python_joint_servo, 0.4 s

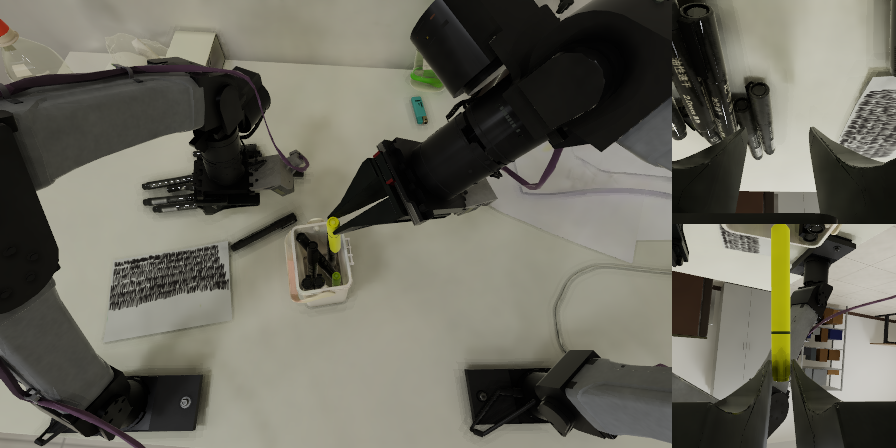R joints 37 88 87 -72 -34 110, 187 -14 264, -14 60 -79, -94 -34 -9, 13. L joints -24 117 85 -64 -7 59, 329 219 47, -4 16 -99, -99 -11 2, 46. Camera 53 0 564, 39 -1 -92, -2 -100 1
right.servo_j([0.645, 1.538, 1.518, -1.250, -0.599, 1.928])
right.gripper.move(0.013)
left.servo_j([-0.420, 2.039, 1.481, -1.113, -0.129, 1.030])
left.gripper.move(0.046)

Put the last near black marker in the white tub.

right.servo_j([0.659, 1.530, 1.492, -1.232, -0.610, 1.943])
right.gripper.move(0.000)
left.servo_j([-0.417, 2.043, 1.461, -1.092, -0.130, 1.033])
